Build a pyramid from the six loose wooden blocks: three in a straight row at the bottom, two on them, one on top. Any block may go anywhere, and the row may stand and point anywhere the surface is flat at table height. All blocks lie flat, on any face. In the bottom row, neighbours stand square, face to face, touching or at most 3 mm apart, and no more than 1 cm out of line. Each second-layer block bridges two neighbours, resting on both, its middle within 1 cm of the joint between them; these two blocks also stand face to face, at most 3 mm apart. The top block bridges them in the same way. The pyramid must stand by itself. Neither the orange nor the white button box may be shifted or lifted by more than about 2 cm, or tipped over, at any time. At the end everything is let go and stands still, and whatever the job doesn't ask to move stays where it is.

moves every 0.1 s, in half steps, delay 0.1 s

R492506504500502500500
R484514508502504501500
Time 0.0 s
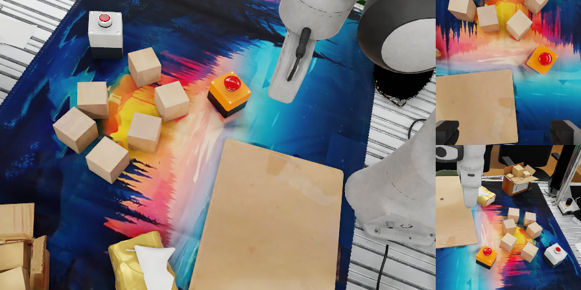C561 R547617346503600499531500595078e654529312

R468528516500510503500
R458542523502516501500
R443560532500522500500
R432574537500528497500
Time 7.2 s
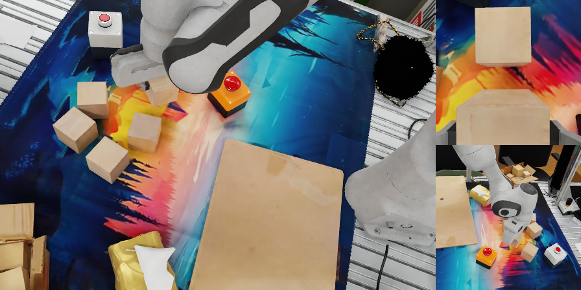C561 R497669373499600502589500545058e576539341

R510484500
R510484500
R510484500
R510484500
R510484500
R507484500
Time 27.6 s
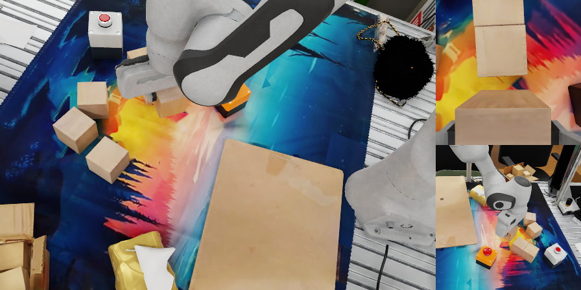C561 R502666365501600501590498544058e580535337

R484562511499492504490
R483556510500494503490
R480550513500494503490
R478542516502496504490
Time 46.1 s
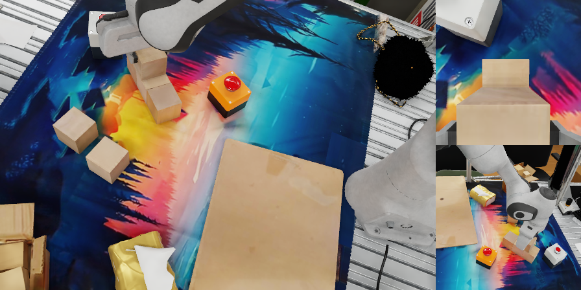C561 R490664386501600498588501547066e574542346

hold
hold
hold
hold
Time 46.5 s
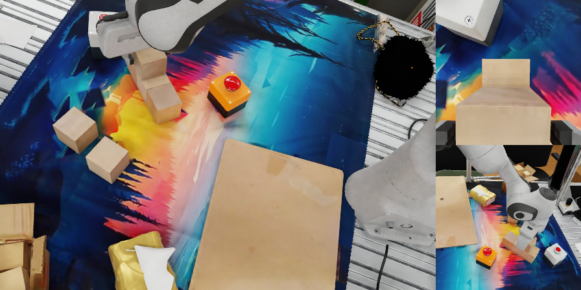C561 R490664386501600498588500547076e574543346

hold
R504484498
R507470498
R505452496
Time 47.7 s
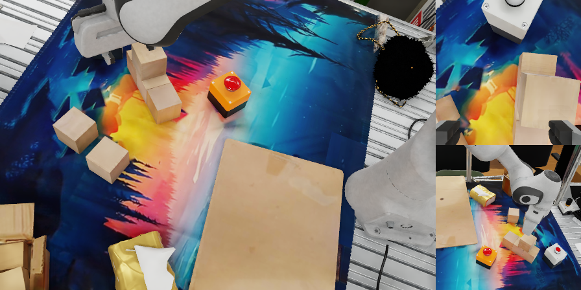C561 R480652374500600497582502557076e574540341

R438512449508474499500
R450514463508480499500
R448516459507478498500
R445516456507476498500
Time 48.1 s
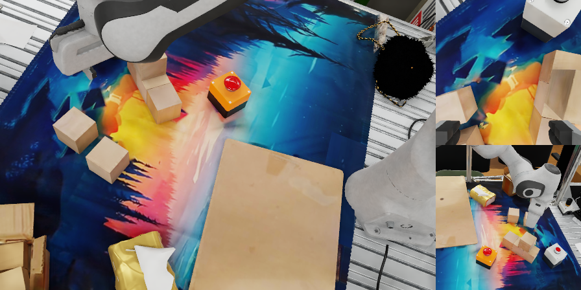C561 R472653366499600497575502566076e571543339

R440516447507472498500
R453512462506480499500
R451518458506480499500
R450522457507478500500
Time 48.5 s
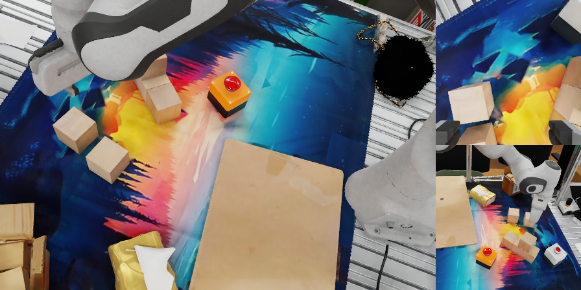C561 R465655358499600497569503573076e567546338

R450522460508478499500
R451526458508478499500
R458526463507482498500
R463526470506484499500
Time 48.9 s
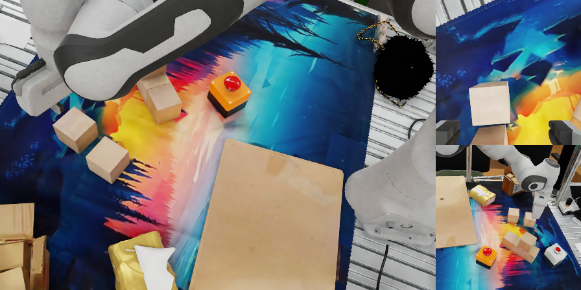C561 R458659350500600497560502580076e562551336

R473518482506488499500
R479518492507490500500
R485518496507492500500
R490518497507492500500
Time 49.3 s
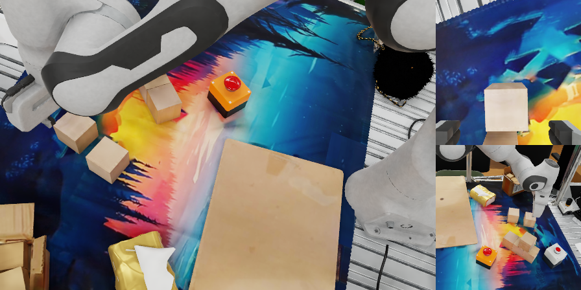C561 R455662347500600497557502582076e559554336

R490518497507492500500
R490514497507492500500
R493514500506494502500
R494514501508496503500
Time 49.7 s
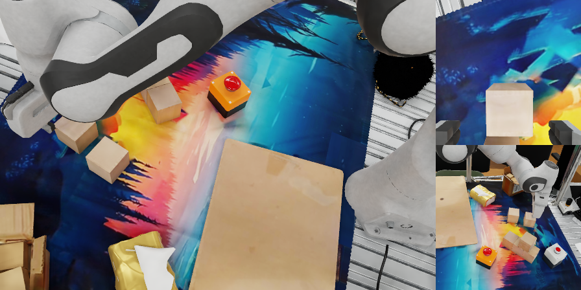C561 R455665346501600497555502584076e557556335

R498514503508496503500
R496510505508496503500
R495506504508496503500
R494504505506498505500
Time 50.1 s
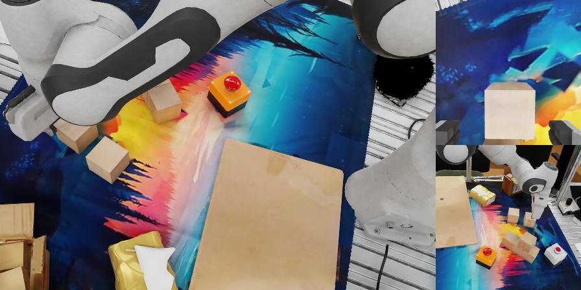C561 R455666345502600497555501584076e557557336

R492502504506498505500
R492500504506498505500
R492500504506498505500
R492500504506498505500
R492500504506498505500
R492500504506498505500
R495502504506498505500
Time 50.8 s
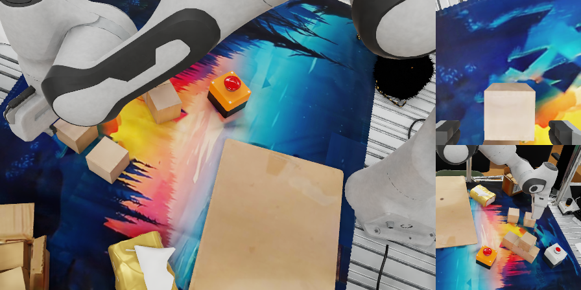C561 R455666346501600498554501584076e557557336

R497502500
hold
hold
hold
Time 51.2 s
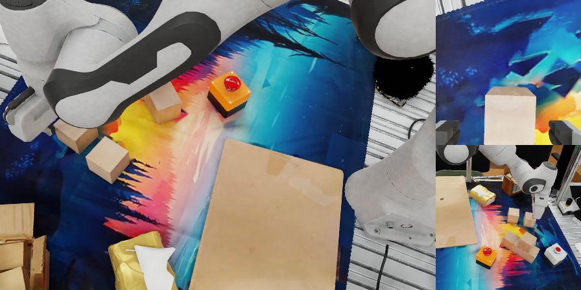C561 R454666346500600500552501585076e557557336

hold
R507510498
R510520497501504498500
R511536498
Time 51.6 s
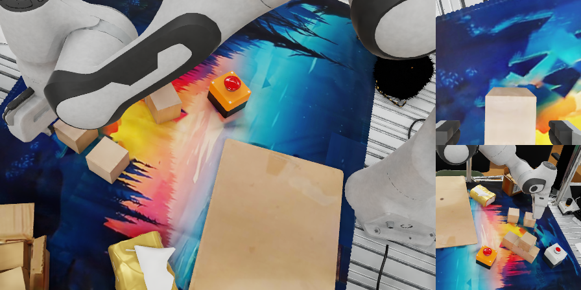C561 R454667346500600500553500585076e557557336

R511546498
R508552499500504500500
R507552500
R504544501
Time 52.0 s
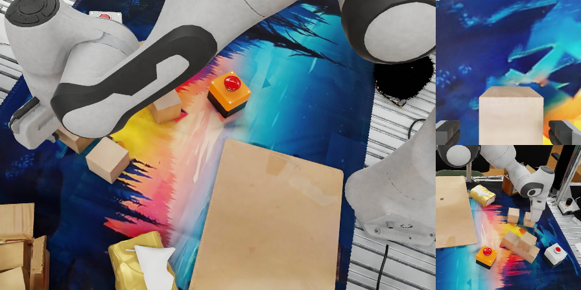C561 R455673345500600500555500584076e555560336

R503534502
R501522506
R501512506
R498504506503500500460
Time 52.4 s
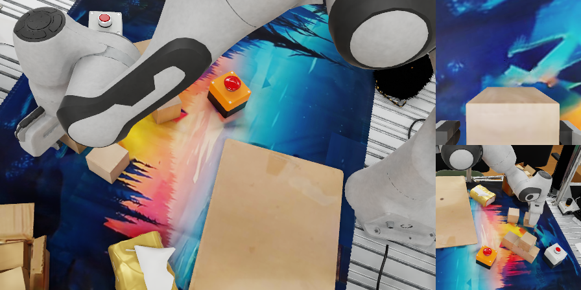C561 R456679345500600499555501583076e553562336

R498500506503500500460
R498498506503500500460
R498498506503500500460
R498498506503500500460
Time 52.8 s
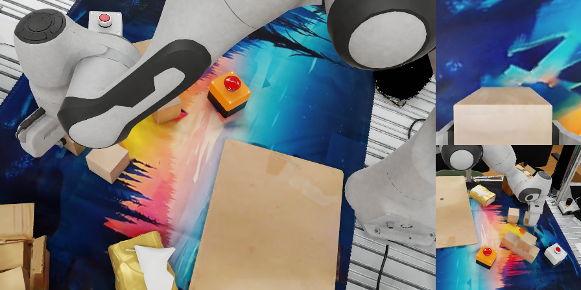C561 R456679345500600499555501584058e553563336

R498498506503500500460
R501484506
R505472506
R520446507500504500490
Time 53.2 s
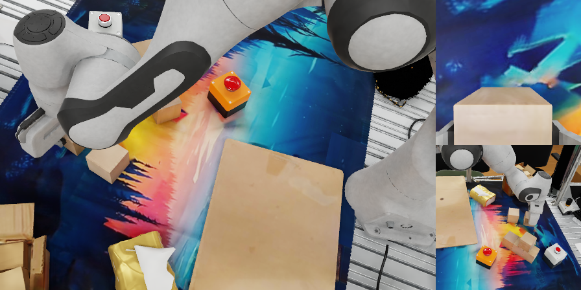C561 R456679345500600500555500584058e554562336

R532422507500508500490
R552402511498514499490
R572392517497518498490
R588396523496524495490
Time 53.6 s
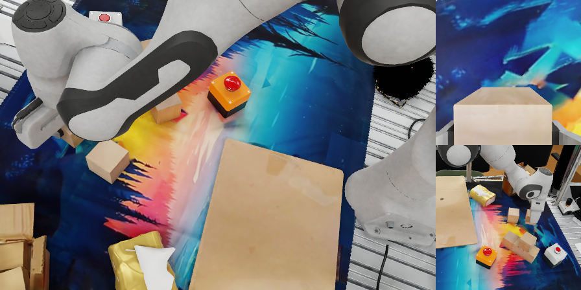C561 R456671347498600502559499581058e557557335

R597402528495526496490
R595418526494526495490
R589432522492524497490
R573450512491520496490
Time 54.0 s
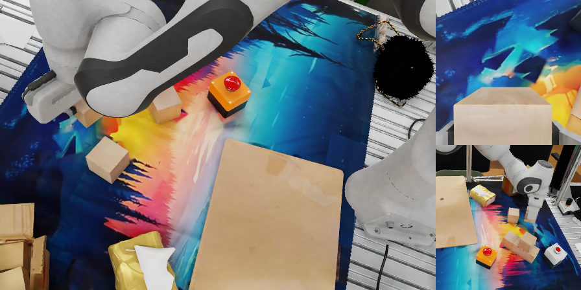C561 R464660353498600504566498575058e564548335

R559462504491516496490
R544474498491512496490
R535482494491508496490
R528484489491506498490
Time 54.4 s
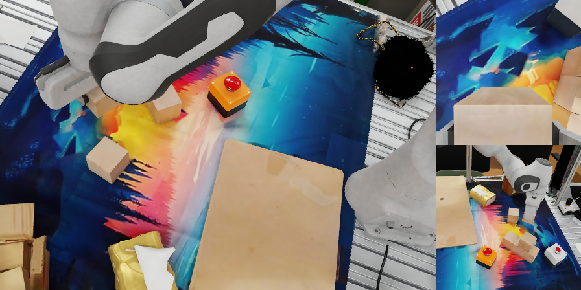C561 R469656355499600504571498570058e569544335

R526486489491504498490
R526484489491504498490
R526484489491504498490
R523484490491504498490
R523482490491504498490
R523482490491504498490
R523482490491504498490
R523482490491504498490
R523482490491504498490
